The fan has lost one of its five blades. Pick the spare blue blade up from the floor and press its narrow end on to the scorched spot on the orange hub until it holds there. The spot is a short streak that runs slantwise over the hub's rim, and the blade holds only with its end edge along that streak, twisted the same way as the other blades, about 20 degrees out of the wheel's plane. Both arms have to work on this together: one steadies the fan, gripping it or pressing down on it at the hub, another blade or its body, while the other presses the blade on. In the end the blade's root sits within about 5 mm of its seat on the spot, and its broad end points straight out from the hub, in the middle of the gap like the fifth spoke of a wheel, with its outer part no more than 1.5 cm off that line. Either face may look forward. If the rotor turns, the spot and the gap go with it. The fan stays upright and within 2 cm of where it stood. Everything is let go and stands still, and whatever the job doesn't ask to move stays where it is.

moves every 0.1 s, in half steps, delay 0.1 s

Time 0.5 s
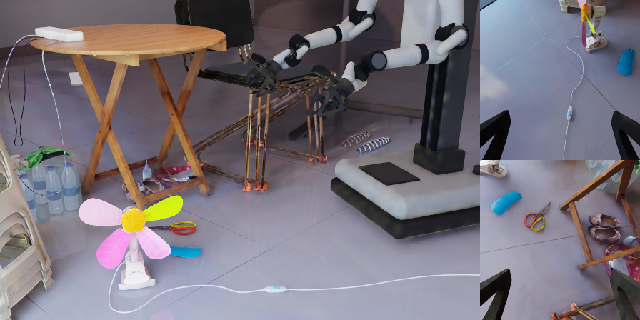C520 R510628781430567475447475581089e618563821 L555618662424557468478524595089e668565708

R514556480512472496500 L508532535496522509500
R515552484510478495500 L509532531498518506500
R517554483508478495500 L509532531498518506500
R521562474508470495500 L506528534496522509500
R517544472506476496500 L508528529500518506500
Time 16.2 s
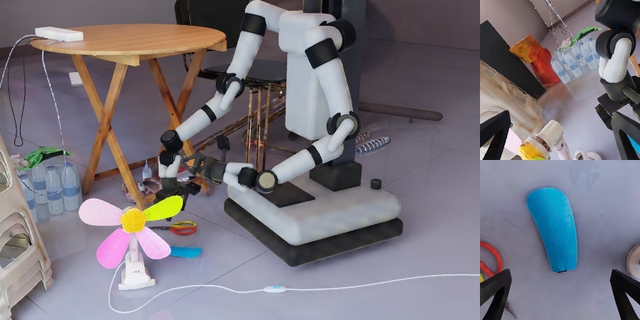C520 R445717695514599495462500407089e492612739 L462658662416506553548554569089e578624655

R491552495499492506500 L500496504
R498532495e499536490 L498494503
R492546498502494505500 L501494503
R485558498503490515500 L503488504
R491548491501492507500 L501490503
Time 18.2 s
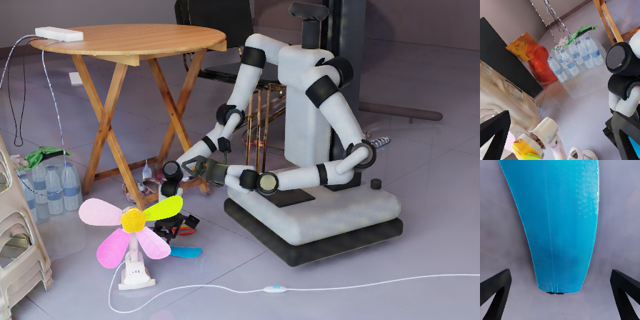C520 R437745697497600502478501402089e492639737 L462660662416506554548553570089e589643646

R503502495
R501502494
R501502494
R500502496
hold
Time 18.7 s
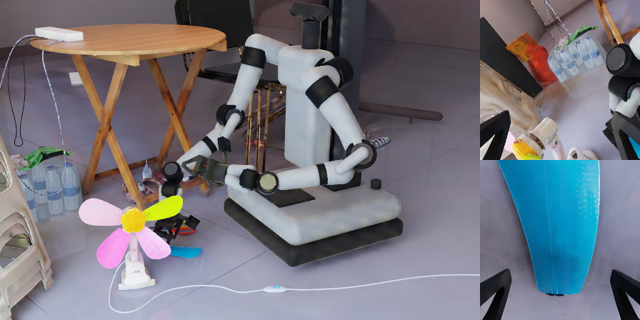C520 R437746697497600501478501402089e492639737 L462660663416506554549553570089e589643645

hold
hold
R501512498
R501520498
R503524499 L500504500
R503520502 L500506500
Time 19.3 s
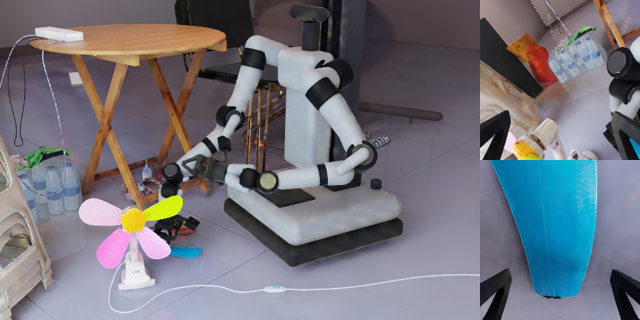C520 R437747696497600501478500402089e492640737 L462659663416506554548553570089e590644645

R503518502
R503518499 L500496500
R501520498
R502518501
R503514502
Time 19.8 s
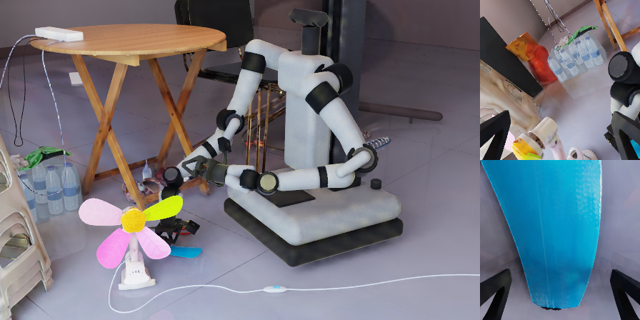C520 R437750696497600501478500402089e492643736 L463660663416506554548553570089e590646644

R502510501
R501508498498498499460 L500494500
R503506499498498499460
R503506502500498500460
R501504503501500498460
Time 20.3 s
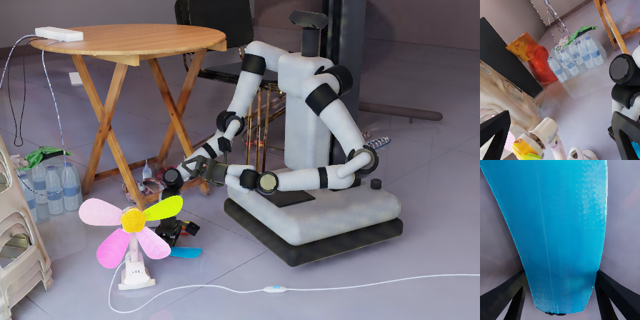C520 R437751696497600500479499402060e492645736 L462660662416506554548553570089e590647643

R500504504501500498460
R502504505500500500460
R503504504
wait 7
R501500503e500500500
R496498503e499498502
R491492500497504501490e497498505
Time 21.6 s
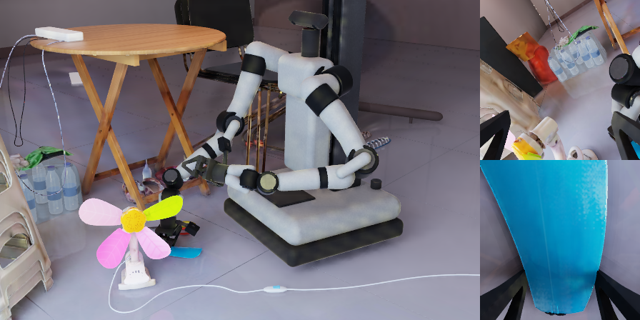C520 R437751696497600500479499402060e491645737 L463660662416506554548553570089e590647643

R484486500496506500490e495498509
R477482503496506500490e493496512
R470474501495506502490e490494513
R465466497493506501490e488494518
R455456495492508502490e486492522
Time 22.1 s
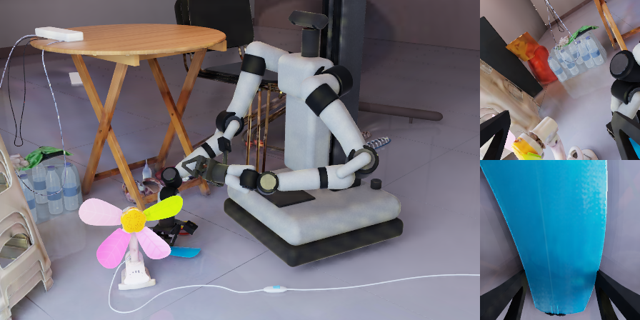C520 R435750696498600495473494404060e491645738 L463660662416506554548553570089e590647643

R454452493490508501490e484490525
R456450492488506500490e483490527
R458446493488506500490e482490531
R459442491488506500490e482490536
R461440492487506499490e481486530
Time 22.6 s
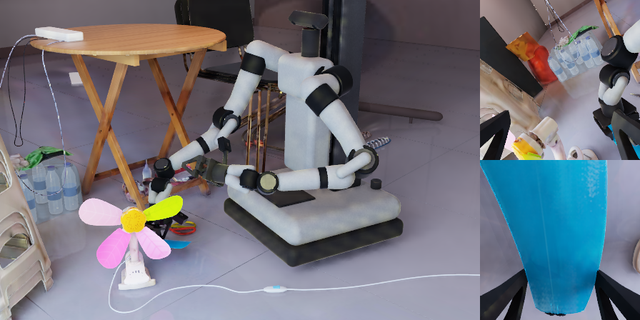C520 R428740692499599483467484407060e488644743 L463660662416506554548553570089e590647643

R463438496486506497490e480484528
R464432491486504497490e480482528
R471428482484502496490e481480526
R482424479482500495490e481480530
R489424483482498492490e482478533
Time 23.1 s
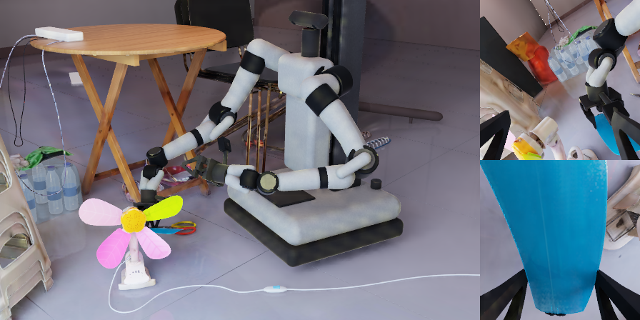C520 R423726687503595468462471412060e484641750 L463660662416506554548553570089e590647643

R489426491484498491490e482476531
R496426491485498489490e482476531
R504422484484496489490e484474532
R511424485482494488490e485474531
R513426493484494487490e484474532
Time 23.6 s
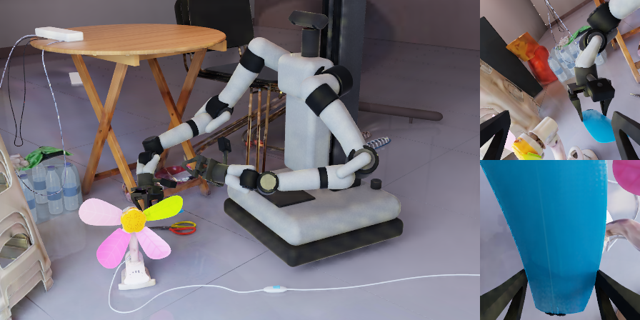C520 R425710682514587452459461417060e481637758 L463660662416506554548553570089e590647643

R518426496485494485490e486472533
R521424496485494485490e487472532
R522428498486494483490e488472530
R524430502488492484490e490472526
R528434504489492483490e490474526
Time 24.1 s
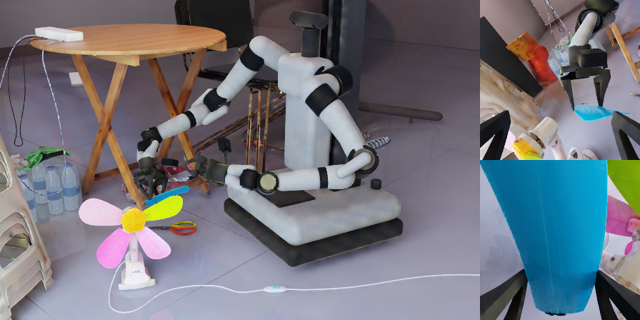C520 R432694680530575441455456422060e478632766 L463660662416506554548553570089e590647643

R528434504489492483490e493474526
R526438507488492484490e493474526
R526442507490494485490e494474524
R523444508492494486490e495474522
R520448509493494487490e495476518
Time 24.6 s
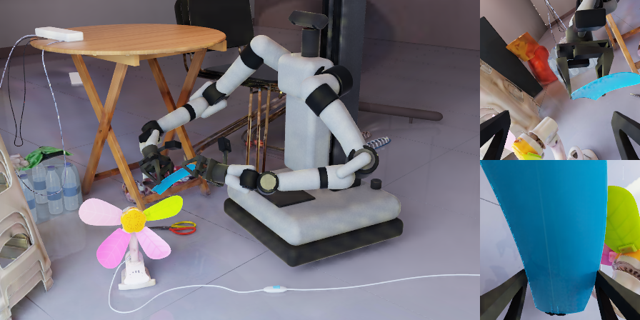C520 R440681680544562435452456425060e477627772 L463660662416506554548553570089e590647643

R516452509493494487490e496478516
R516458509495494488490e497480514
R514464508496496491490e498482512
R510468506497496494490e498484512
R506474506497496496490e498486508
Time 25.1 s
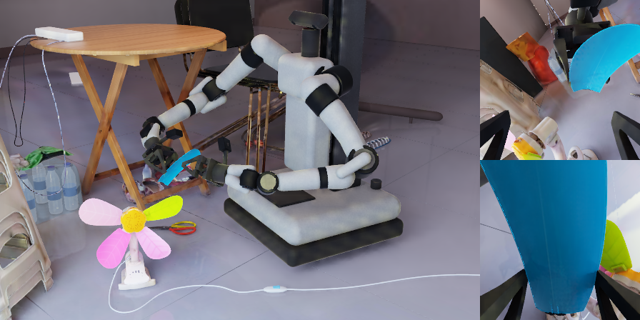C520 R445672682553553433448457426060e476624776 L463660662416506554548553570089e590647643

R504482505e498488503
R503486502e498492503
R500486500
R498488499
R500490500
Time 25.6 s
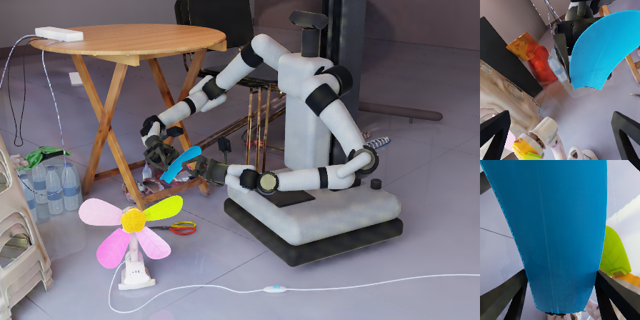C520 R446671682554551433448458425060e476623777 L463660662416506554548553570089e590647643

R500490500
R498490499
R500492500
R500496500
hold
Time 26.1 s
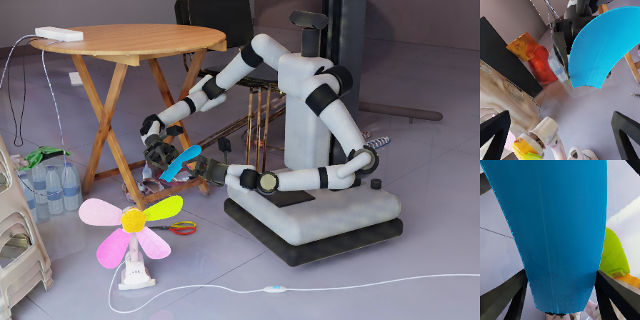C520 R446670682554552434449458425060e476623777 L463660662416506554548553570089e590647643

hold
hold
L491500516503500504500
L484498528505502507500
L482498533507502508500
L485494523505502507500
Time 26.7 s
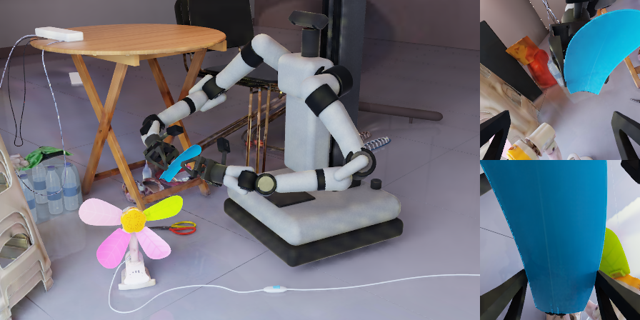C520 R446670682555552434449458425060e476623777 L461660666416503554548552571089e589649645

L489494515503502506500
L493496512503500504500
L495498513503500504500
L496500516504502505500
L496502516504502505500
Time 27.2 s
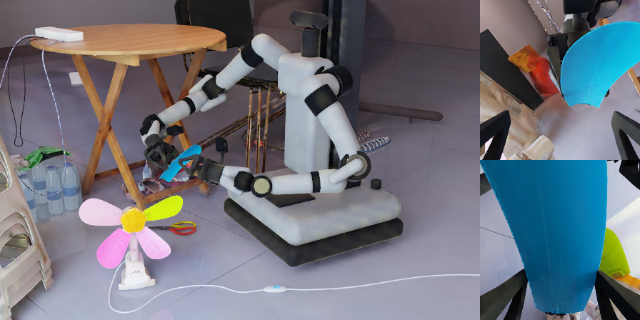C520 R446670682555552434449458425060e476623777 L459659670417497555546552572089e586652648

L496502516503502504500
L496500516503502504500
L498500508
L500500504
hold
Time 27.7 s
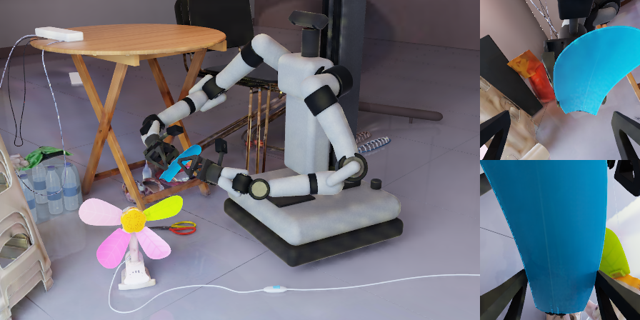C520 R446670682555552434449458425060e476623777 L458660672417494556545552573089e584655651

hold
L495502525503500504500
L492506544506500506500
L494504544508500507500
L491504529506500506500
L486500522504500505500
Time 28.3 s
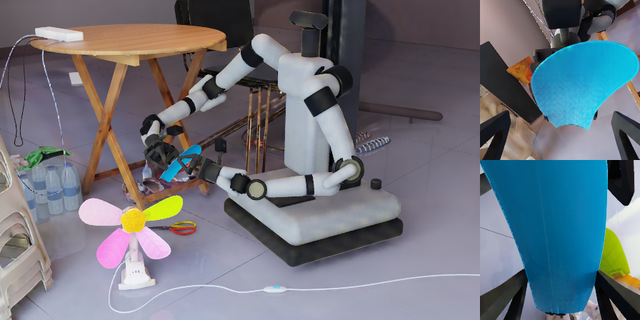C520 R446670682555552434450458425060e476623777 L457660679418489556544552574089e582657654

L484498521
L489496516503500502500
L492498510
L490498506502500501500
L486494508
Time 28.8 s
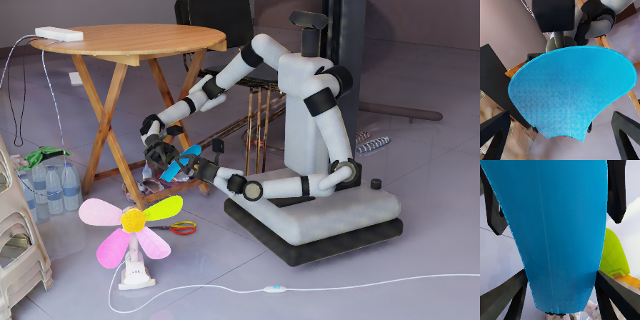C520 R446670682555552434450458425060e476623777 L454661683418486556543550575089e580659657

L487494511503500504500
L487494511
L493498505501500503460
L496496503499500502460
L498498499500500500460
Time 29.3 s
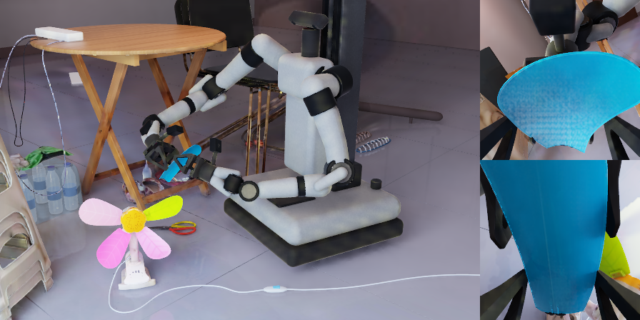C520 R446670682555552434450458425060e476623777 L452661685419483556542549576072e577660659

L498498499498500499460
L498498499498500499460
L498498499500500500460
hold
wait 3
R500498500498500499530
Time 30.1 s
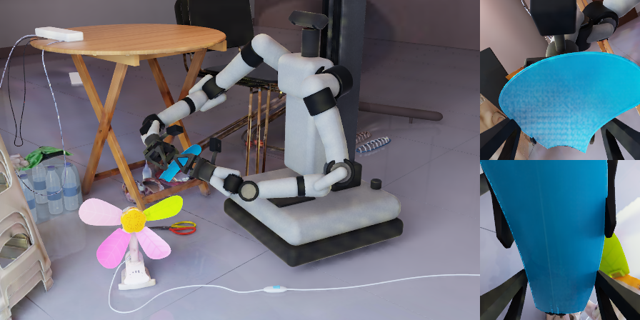C520 R446670682555552434450457425060e476623777 L452660685419483556542550576068e577660659

R500498500498500499530
R502498501500500500526
R500500500500500500507
hold
hold
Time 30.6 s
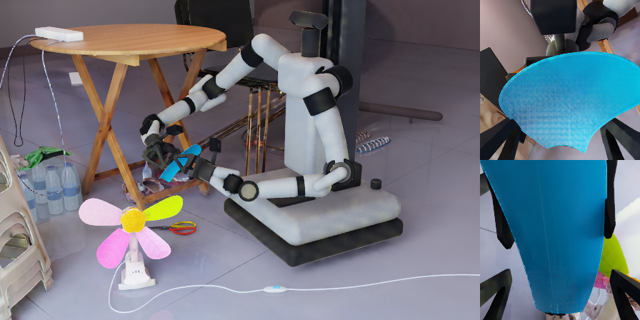C520 R446669682555551434450457425089e476623777 L452660685419483556542550576068e577660659

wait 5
R486484517
R471470536
R461468542497504505500 L491496491497500494490
R459472541495506513500 L482496483495500488490
R476490514491510520500 L469482465495502481490
R487504490485512526500 L460474453493506476490
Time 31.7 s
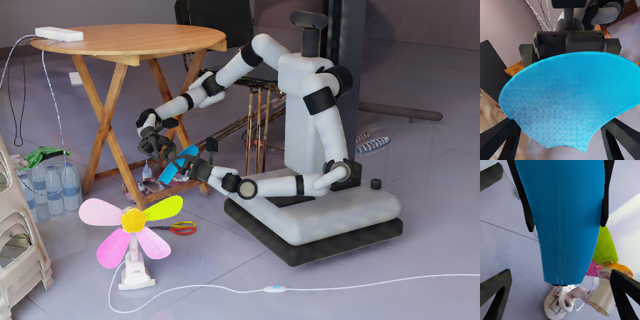C520 R440665689551552431450452428089e476621780 L449661683418489556545547576068e575659657

R501506487489506519500 L469474462492504482490
R501512487491506516500 L468472459491502483490
R495514481488510521500 L463478456495504476490
R497510480488508518500 L465478455494504478490
R499514477488508518500 L462472449492504482490
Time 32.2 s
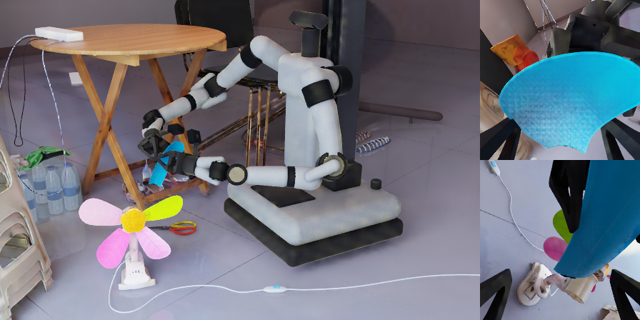C520 R439667684536552422456436437089e478623782 L440656673420508559556541572068e568652648

R492514468486510522500 L457478451493506476490
R500510468488508518500 L461480451496502479490
R501512457488508518500 L458470456494502483490
R494514449485510523500 L456482452493504476490
R499510456486508517500 L463486456495502481490
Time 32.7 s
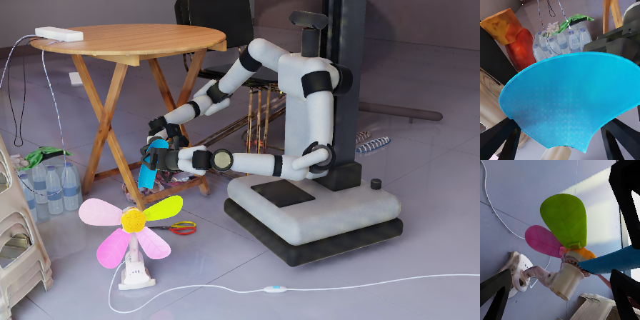C520 R437672677520549415465423447089e480630781 L430655661425527561566532568068e557642643

R503512454487506516500 L461478460494502483490
R493512450487508520500 L461490462494502478490
R495508447486508517500 L462492461493502480490
R499506472492506507500 L477486483496502491490
R495506481494506506500 L482490483497500494490
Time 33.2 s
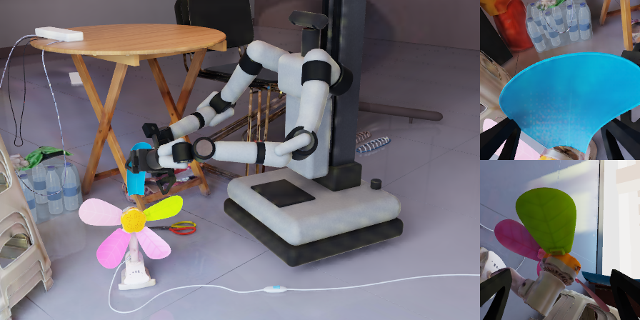C520 R438676665509542410475413457089e483638775 L422654652433543560572523565068e544631641

R489504478494506510500 L483496481496500491490
R495504472492504510500 L483500477497500489490
R498502476492504507500 L484488484497500494490
R494502483494504506500 L486490488
R492500486495504504500 L488494489497500496490
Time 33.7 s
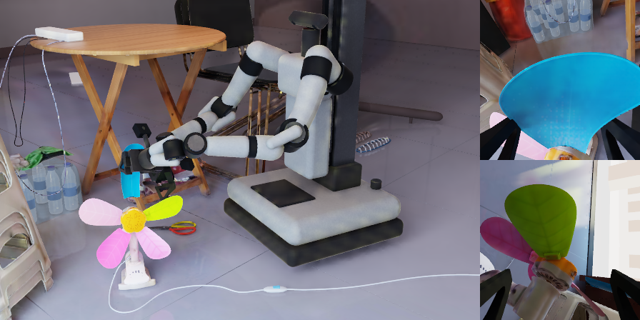C520 R437678660504538408480410462089e484641771 L418655648436549559574519565068e538626642

R493500487494504506500 L490496485498500495490
R494500485494504506500 L489490487497502496490
R496502486497504505500 L489488491497502498490
R495500493 L493490496
R495494497 L497490498
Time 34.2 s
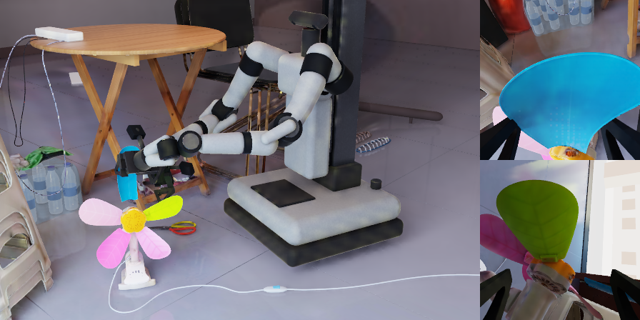C520 R436679657501536407483408464089e485642768 L416656646438553558575516564068e534623644

R497494498 L499492497
R497496498 L500492496
R497494498 L500492496
R496494500 L500492496
R497496501 L499492497
L501494498
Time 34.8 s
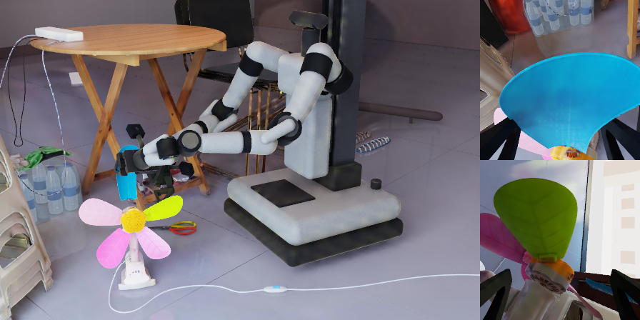C520 R436679657500536407483408465089e485643768 L415655646438553559575516564068e533622644

hold
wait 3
R508512493 L503500499
R517524486 L504502500
R524530481499502497500 L505504498
R529534482 L505504498501498498490
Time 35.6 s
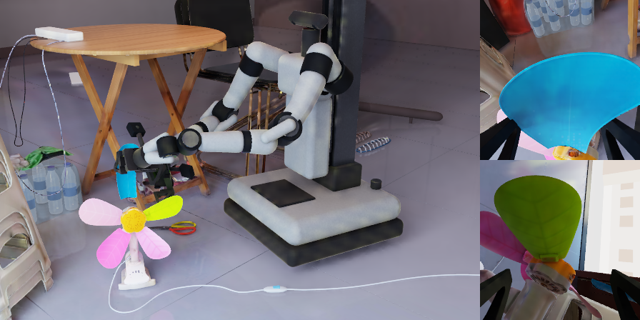C520 R437681656499535407483408465089e486643767 L416654645438553558575518564068e534622644

R520526477 L507508499
R507516472 L507508499
R503506465 L508512502503498499490
R502498464 L508512502
R501498469 L505512503
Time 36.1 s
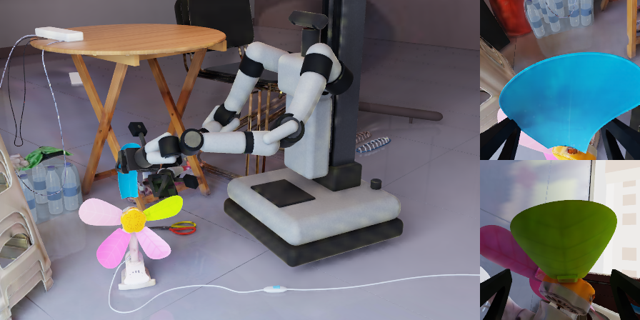C520 R439688650498536407481408465089e488646761 L417653645438552559575518564068e535623643

R504498481 L503510502
R503498486 L503508504
R503500486 L503508502
R504500481 L503510502
R505498482 L503510502502496497490
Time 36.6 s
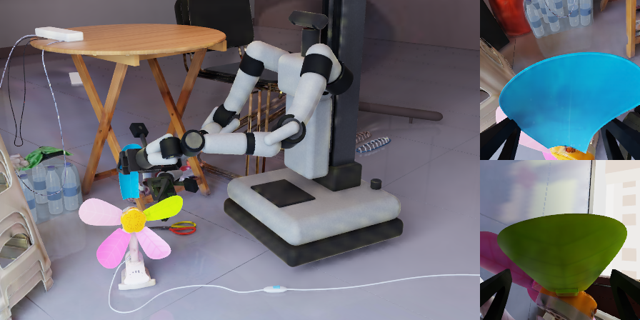C520 R440690646499536407482408465089e487645756 L418654645438552559575518564068e536624642

R503496483 L503508504
R502496485 L503508504
R500496491497500501495 L502508501
R501494494497498501495 L501508503
R501496498498498499492 L501506503
